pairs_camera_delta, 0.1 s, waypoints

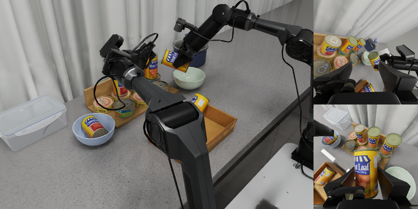R 71 -154 1026, -65 61 45, 15 -48 87, 54. L -45 -139 928, 25 -19 95, 68 -66 -31, 67. Camera 623, 0 -82 -57

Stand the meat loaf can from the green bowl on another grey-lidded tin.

R: position x=-15 y=-1 z=-34 rotation rx=+1.4 ry=-7.3 rz=+3.4 grip=-41 | L: position x=+22 y=+2 z=-6 rotation rx=-0.7 ry=+8.4 rz=-5.1 grip=+1
